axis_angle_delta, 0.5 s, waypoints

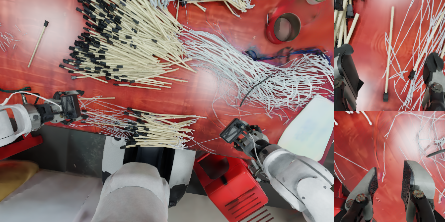R 266 -276 152, 16 29 -94, 87 -49 0, 29. L 241 268 109, 18 -52 -84, -95 -32 -1, 78. Camera 403 -7 722, -21 -4 -98, 19 -98 0

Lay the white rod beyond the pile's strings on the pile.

right position: 0.0 0.0 0.0; gripper: 3.0
left position: -0.3 1.6 -6.6; rotation: 0.53 0.21 -0.82 6.2; gripper: 3.0
